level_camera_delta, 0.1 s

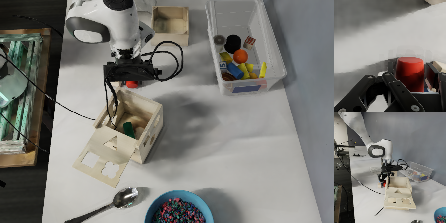R -113 858 554, 0 100 0, -100 0 -6, 52. Camera 884, 0 89 46, 100 0 0

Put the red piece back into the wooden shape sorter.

R500500500500500500460
